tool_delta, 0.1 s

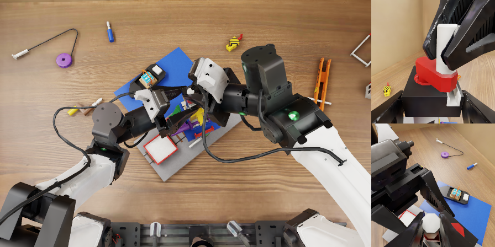R 3 605 263, -80 50 32, 36 -2 93, 15. L -4 658 270, 91 -1 42, 42 -2 -91, 52. Camera 890, -1 95 31, 100 1 0

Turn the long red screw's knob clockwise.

R504504507499500500498 L489504501498497498494
